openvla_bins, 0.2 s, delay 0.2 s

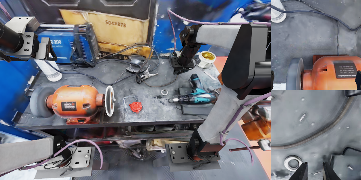R 229 -97 635, -4 46 89, 100 1 5, 16. L -321 -109 382, -3 15 99, 100 -1 3, 90. Camera 563, 3 -57 -82

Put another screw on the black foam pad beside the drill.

124 132 139 127 134 133 44 128 128 128 128 128 128 255
